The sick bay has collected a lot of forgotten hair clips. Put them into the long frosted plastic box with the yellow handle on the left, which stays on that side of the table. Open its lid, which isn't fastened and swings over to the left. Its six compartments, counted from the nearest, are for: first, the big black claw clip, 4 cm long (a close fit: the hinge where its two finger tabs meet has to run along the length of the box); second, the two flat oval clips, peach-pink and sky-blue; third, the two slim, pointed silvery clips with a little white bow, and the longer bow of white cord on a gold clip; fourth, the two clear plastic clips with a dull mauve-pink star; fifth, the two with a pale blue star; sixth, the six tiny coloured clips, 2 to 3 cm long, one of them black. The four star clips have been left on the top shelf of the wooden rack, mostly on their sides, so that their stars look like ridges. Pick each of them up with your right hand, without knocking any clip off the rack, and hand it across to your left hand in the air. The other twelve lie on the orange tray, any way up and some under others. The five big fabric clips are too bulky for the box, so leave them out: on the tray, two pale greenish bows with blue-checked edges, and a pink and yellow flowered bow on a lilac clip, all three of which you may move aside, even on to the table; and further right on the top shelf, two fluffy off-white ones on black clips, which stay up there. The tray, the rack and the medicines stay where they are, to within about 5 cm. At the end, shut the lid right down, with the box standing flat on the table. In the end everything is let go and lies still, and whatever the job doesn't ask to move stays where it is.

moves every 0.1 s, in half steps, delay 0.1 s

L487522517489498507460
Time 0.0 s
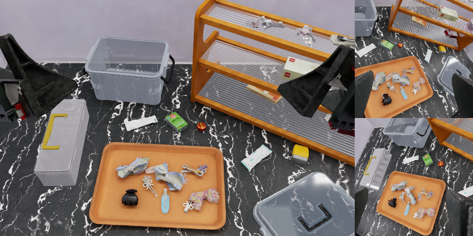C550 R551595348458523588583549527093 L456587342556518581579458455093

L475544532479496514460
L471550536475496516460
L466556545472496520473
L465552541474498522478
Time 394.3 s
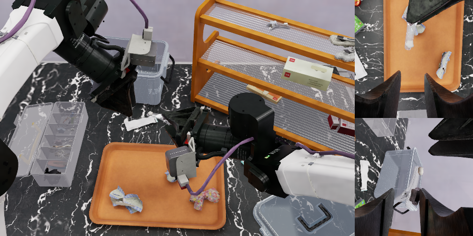C550 R493634363407516534493404528030 L479629366568573493496493400027

R502510498
R502510498 L510510503500508500500
R502508498 L522518504498514500500
R502510498 L533524505498520500500
R502508498 L539538505492522501500
R502508498 L530546500488518503500
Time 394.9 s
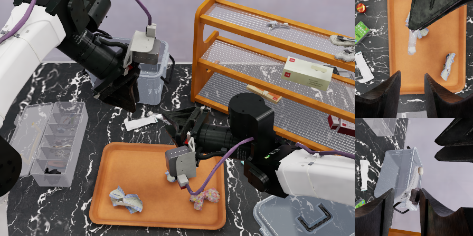C550 R493634363408516534493404528030 L483627367568573492490498400027

R502508498 L524542496488512503500
R502508498 L521530492490508501500
R502508498 L523522492492506501500
R500506500 L526524494492506501500
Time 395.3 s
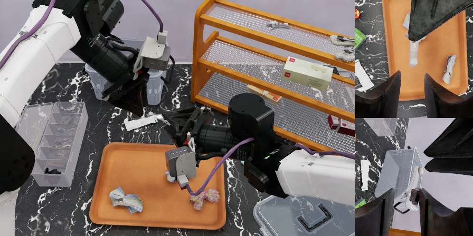C550 R493635363408517534493404528030 L486630366567574487486496401027

L526524496492504501500
L526524500492502501500
L522526502492500501500
L516526505492500501500
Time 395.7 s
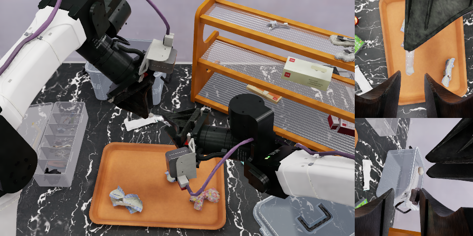C550 R493635363408517534493404528030 L488630365566573486484496401027

L511526507492500501500
L509528507490500501495
L508526505490500501495
L508526505490500501494
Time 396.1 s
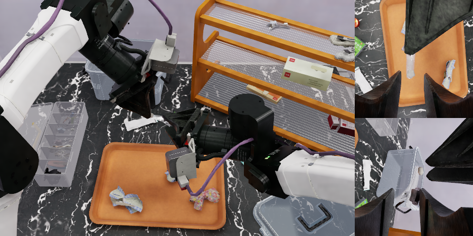C550 R493635363408517534493404529030 L489630366567573486484496401023

L506524502490500501494
L504514500494500500495
L504502496496500498494
L502494496500500498494
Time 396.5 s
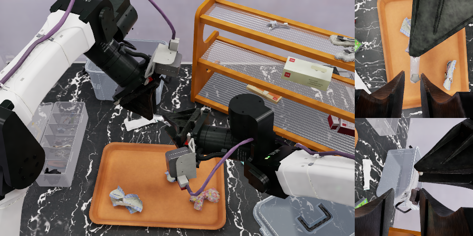C550 R493635363408517535493404529030 L489634366565574484484493402017

L502494496500500498494
L502494496500500498495
L502494498500500498495
L502494498500500498495
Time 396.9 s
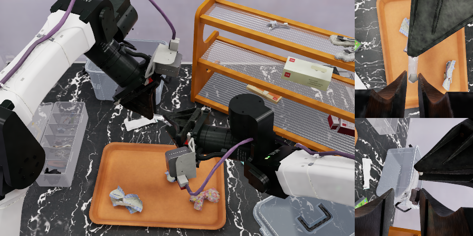C550 R494635363408517535493404528030 L489634366565574484484492402012

L502494498500500498495
L502494498500500498507
L502494498
L502494498
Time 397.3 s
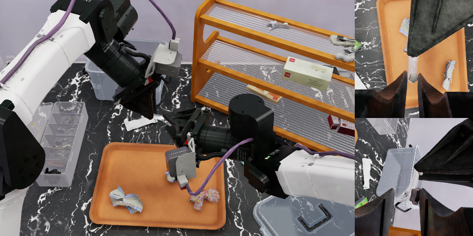C550 R494635363408517535493404528030 L489634366565574484484492402011

L502494498
L502496498
L502496498
L502496498
L502496498
L502496498
L502496498
L502496498
L502496498
L502496498
R500498498500498500516 L502496498
R500498500500498500516 L502496498
R500498500500498500513
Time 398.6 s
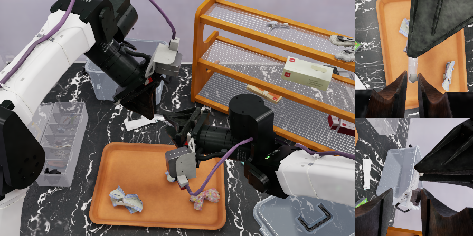C550 R493636363408518534492405529044 L490634366567572482484491402011

R502496502 L494502502
R504494504 L492504505504498506500
R504494506 L490504505504498506500
R504494504 L492506505502498506500
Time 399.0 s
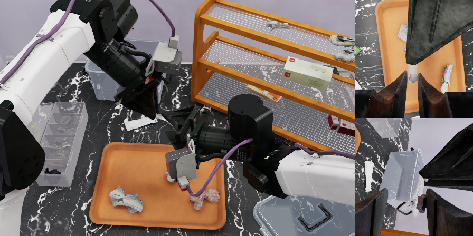C550 R493636363407518533492405529045 L491633365568571482484491402011

R524498500 L475502508502500506500
R544502496 L459500509502500506500
R566492497496512506495 L435500515505498508500
R584482495495520514495 L417498521509498507500
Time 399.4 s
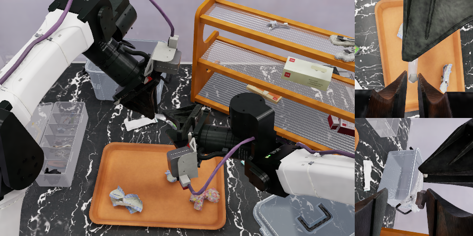C550 R496635364408517535493404529045 L489633365568572482484491402011

R572474494492526521495 L402508530511498515500
R556464501492528527495 L396520528512498521500
R541460509492530529495 L404534524510500527500
R541462515492534529500 L404544524509500531500
